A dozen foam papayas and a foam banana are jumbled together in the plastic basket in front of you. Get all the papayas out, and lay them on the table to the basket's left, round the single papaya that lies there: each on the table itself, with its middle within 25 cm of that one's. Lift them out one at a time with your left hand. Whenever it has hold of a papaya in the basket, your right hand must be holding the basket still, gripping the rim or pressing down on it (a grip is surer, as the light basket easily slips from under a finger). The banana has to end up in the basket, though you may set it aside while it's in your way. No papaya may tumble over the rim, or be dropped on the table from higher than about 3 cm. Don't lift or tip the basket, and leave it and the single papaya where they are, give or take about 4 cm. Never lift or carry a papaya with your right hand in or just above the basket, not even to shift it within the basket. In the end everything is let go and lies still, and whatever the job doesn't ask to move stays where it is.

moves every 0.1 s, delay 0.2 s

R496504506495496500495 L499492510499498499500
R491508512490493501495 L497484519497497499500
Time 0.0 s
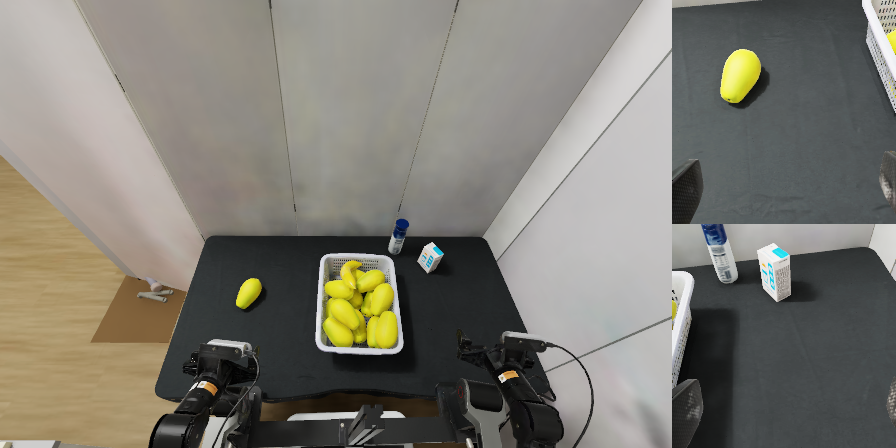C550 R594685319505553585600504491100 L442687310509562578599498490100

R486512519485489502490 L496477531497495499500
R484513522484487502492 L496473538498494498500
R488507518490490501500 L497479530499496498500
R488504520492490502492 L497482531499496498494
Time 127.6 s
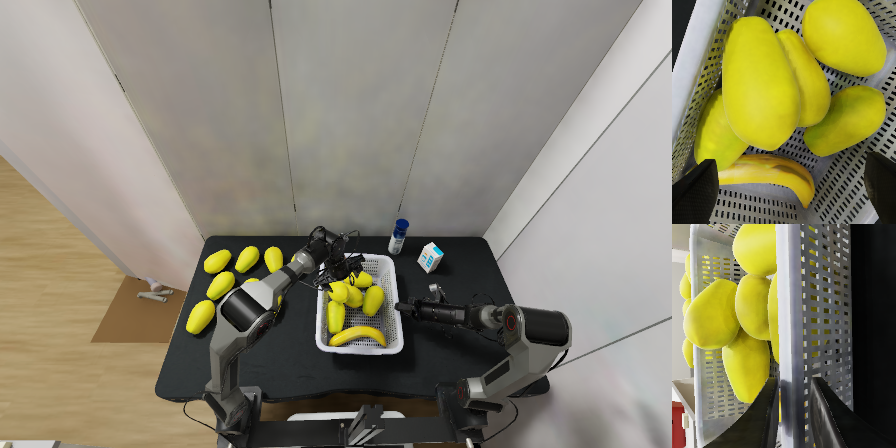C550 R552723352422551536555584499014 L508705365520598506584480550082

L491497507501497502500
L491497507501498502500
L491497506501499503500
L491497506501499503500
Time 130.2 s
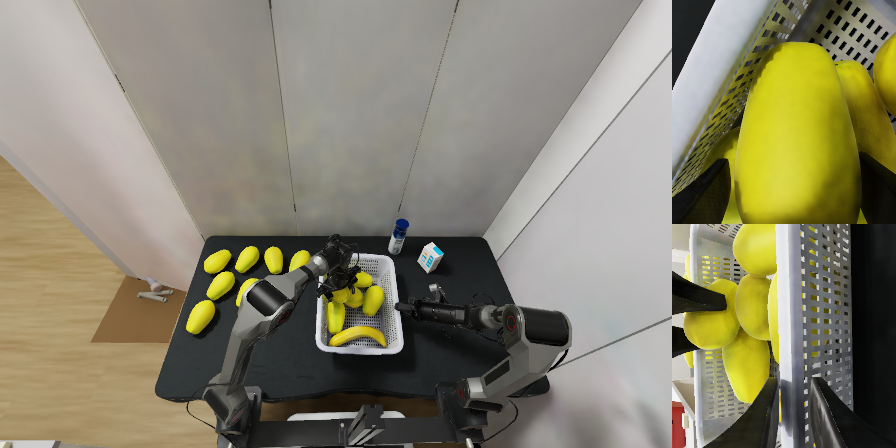C550 R552723352422551536555584499014 L506726366504600497582499557064

L501503499500500500482
L501502499500500500482
L500494499
L500486499501501499490
L499470499503501497490
L499455501505501495490
L498446501506500494490
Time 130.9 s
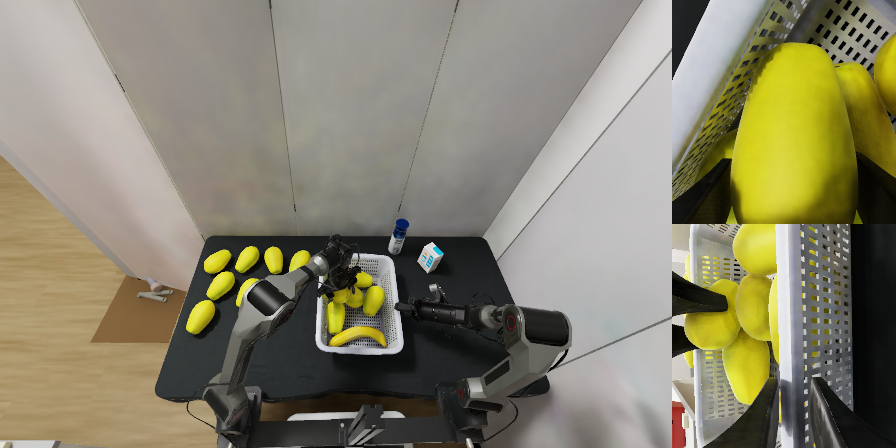C550 R552723352422551536555584499014 L506725366504600498582498557064

L498446501507500494490
L498459501506500494490
L498471501505500495490
L498483501503500497490
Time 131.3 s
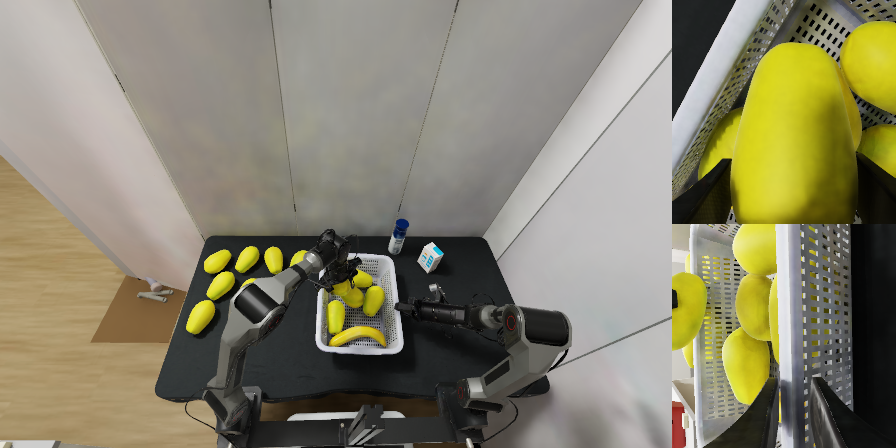C550 R552723352422551536555584499014 L506711367510599505582489556064

L497490500
L497493500
L497493500
L497493500
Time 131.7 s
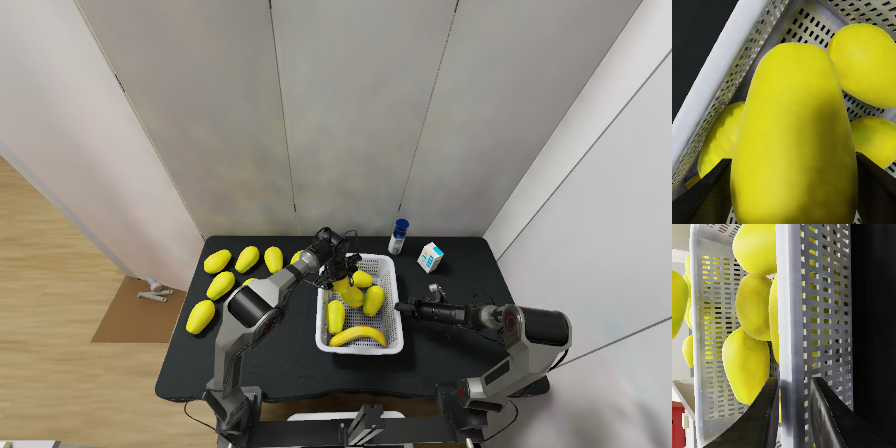C550 R552723352422551536555584499014 L506708367512599507582487556064

L497493500
L497494500
L498496500
hold
hold
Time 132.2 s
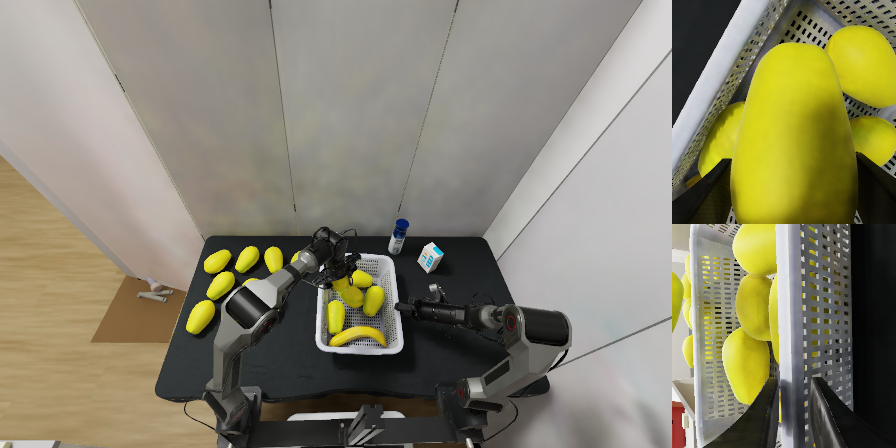C550 R552723352422551536555584499014 L505706367513599508582485556064

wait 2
L490500495501502501490
L479501491501503501490
L468501488502504501490
L463501489504504501490
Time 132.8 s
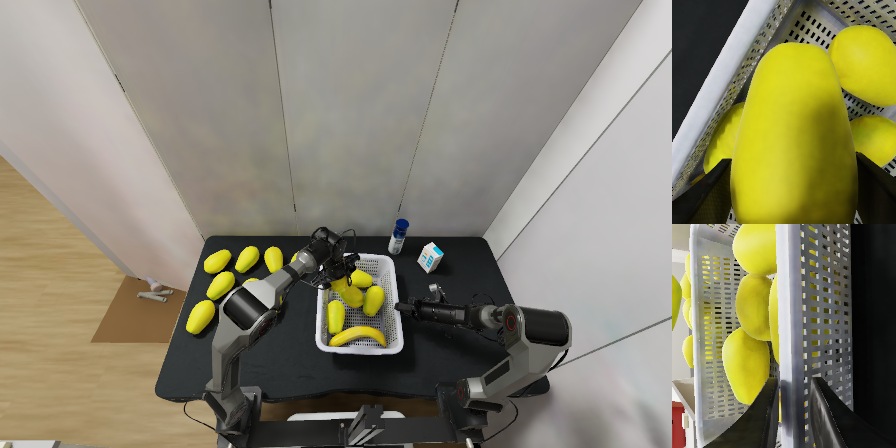C550 R552723352422551536555584499014 L503706364511599506583487554064

L463501490505504501490
L464502491506505501490
L463504491506506501490
L463506491506507501490
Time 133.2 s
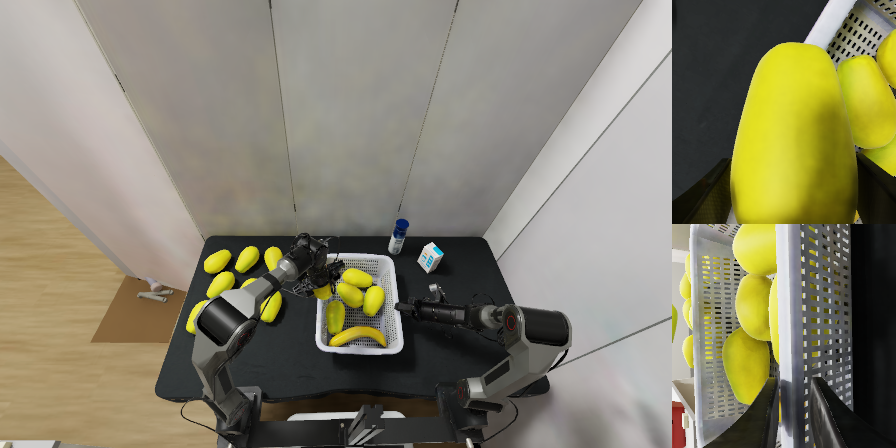C550 R552723352422551536555584499014 L488706358510599508586487550064

L463509491506507501490
L462510491506508502490
L463511492506508502490
L464512492506509502490
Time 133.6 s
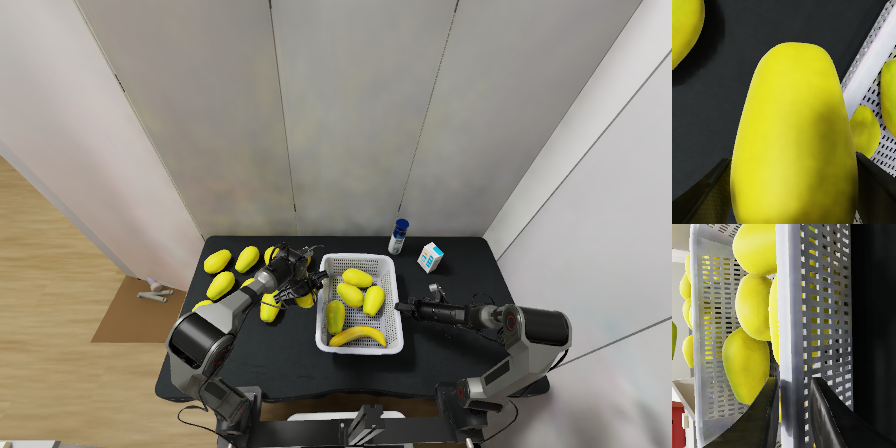C550 R552723352422551536555584499014 L476709353509599511589487544064

L463514492506508502490
L464514492505508502490
L464514492505507502490
L464514492506506503490
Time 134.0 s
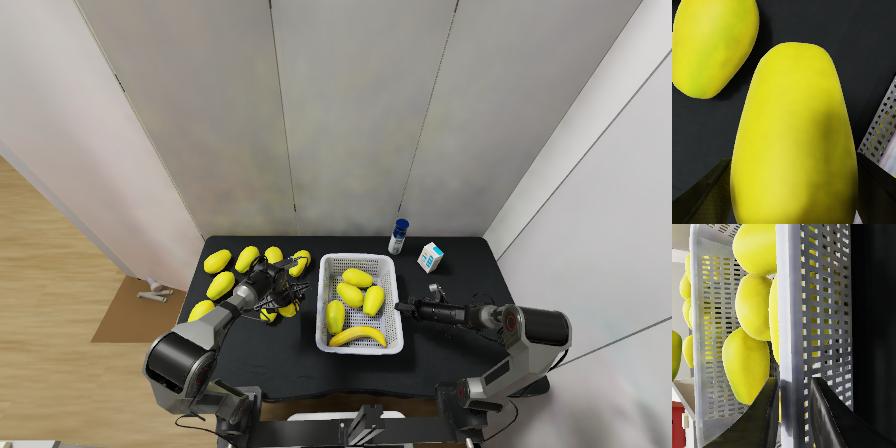C550 R552723352422551536555584499014 L463713348508599514593488536064

L464514492506506503490
L464514491506504503490
L463514491506503503490
L463514492505503504490
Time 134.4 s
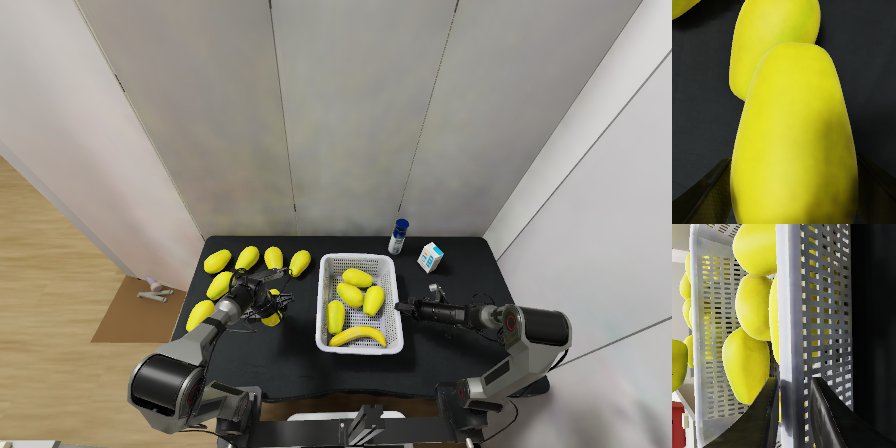C550 R552723352422551536555584499014 L451717342506598517595490530064

L464516493505501504490
L465518493505500504490
L466519493505499504490
L478512498504500503490
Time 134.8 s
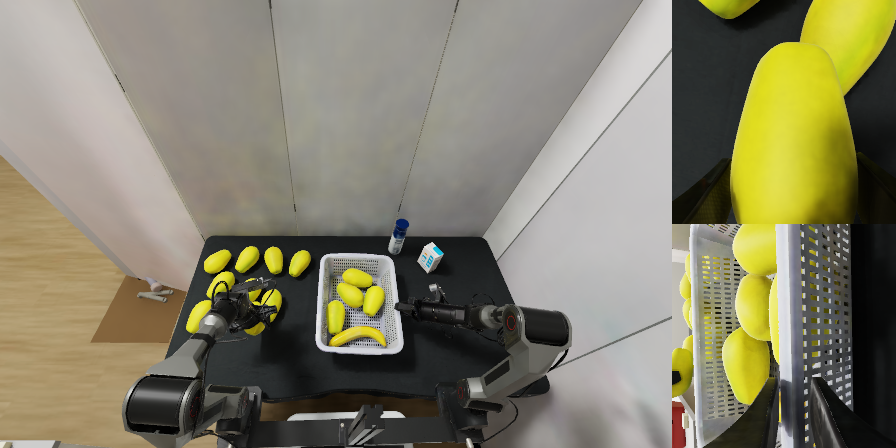C550 R552723352422551536555584499014 L437724337501598520596494529064

L485515501503500502490
L489518504503499501490
L489522504
L491521503501499501490
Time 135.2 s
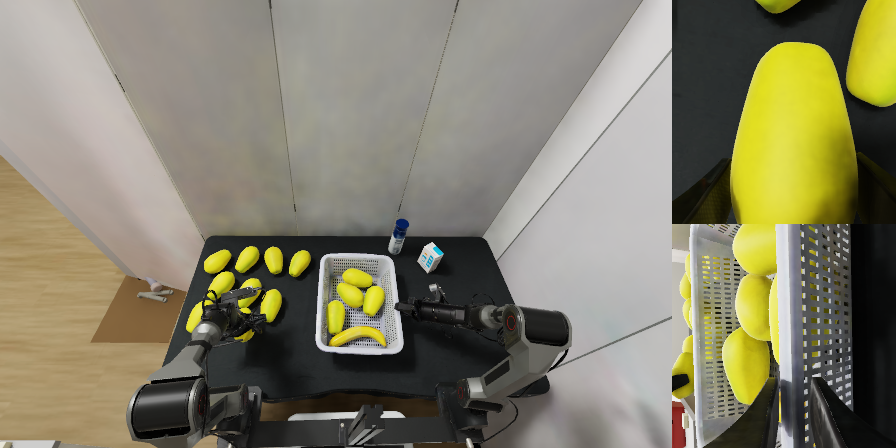C550 R552723352422551536555584499014 L431729335498597522596495529064

L493518503
L494515503
L495511503
L497510503
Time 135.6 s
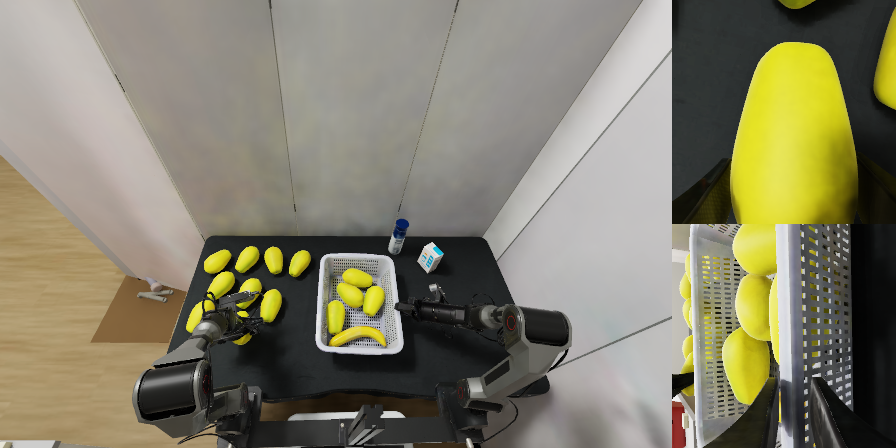C550 R552723352422551536555584499014 L429734335497597523596496529064

L499510503
L500512503
L500512503
L500510503
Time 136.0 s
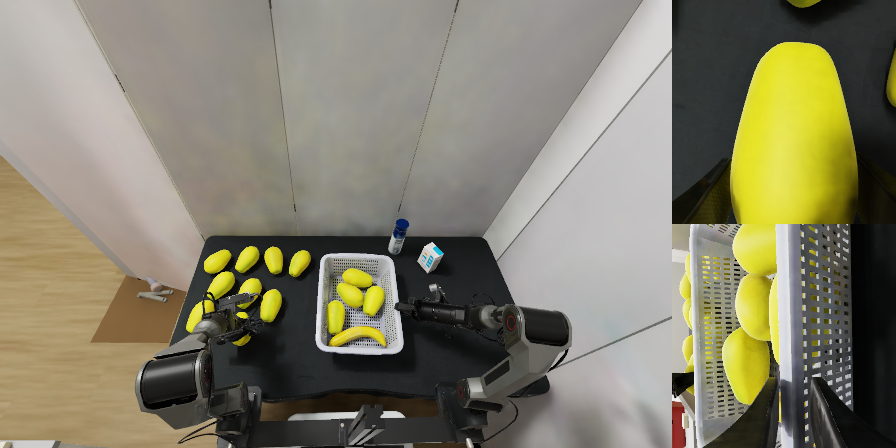C550 R552723352422551536555584499014 L428736336497597523596496529064

L500506503
L500504502
L500504501
L500504501
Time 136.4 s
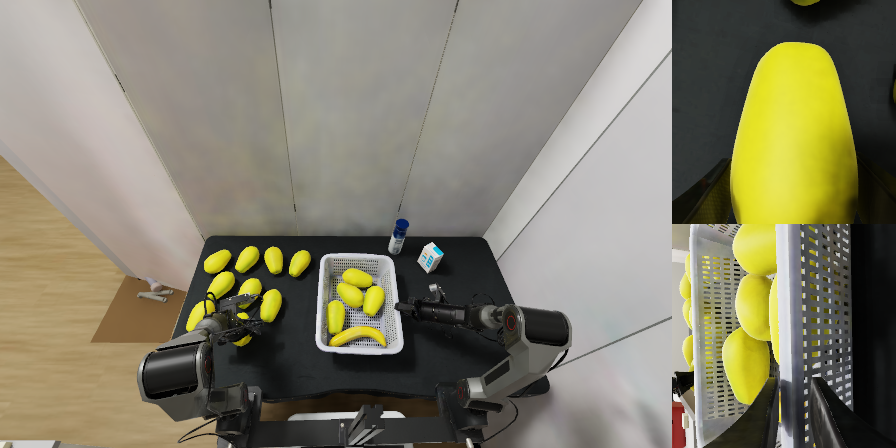C550 R552723352422551536555584499014 L428737336497597523596496529064

L500503501
L500502501
hold
hold
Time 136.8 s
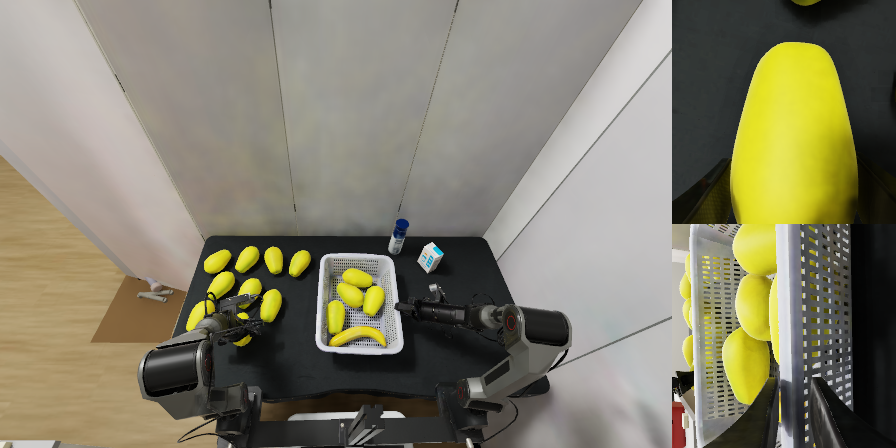C550 R552723352422551536555584499014 L428738336497597523595496530064

hold
hold
hold
L500500500500500501515
L500500500500500501515
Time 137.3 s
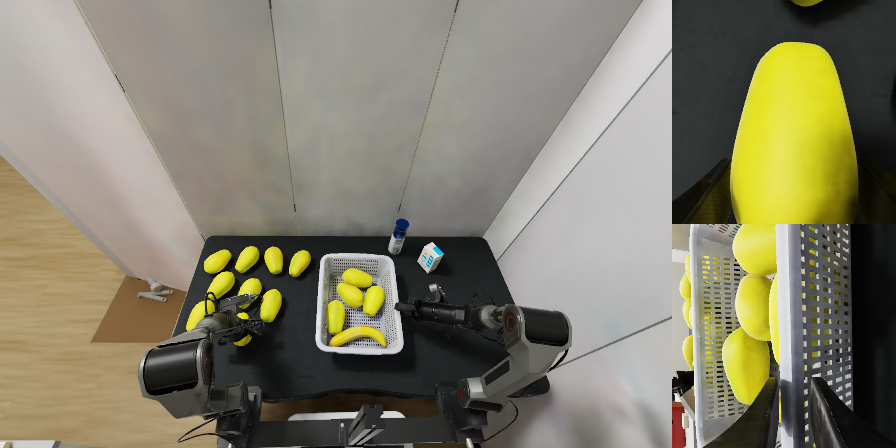C550 R552723352422551536555584499014 L428738336497597523595496530064

L500492498500499500511
L500485496
L505470493
L509458493500501499500
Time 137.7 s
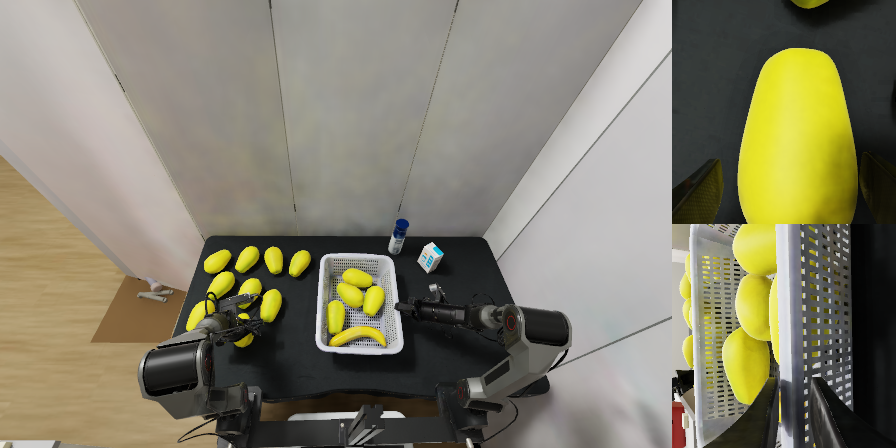C550 R552723352422551536555584499014 L428736336497597524595495531077

L517454497500500498500
L524457500499499498500
L525467503499498498500
L522475504499497498500
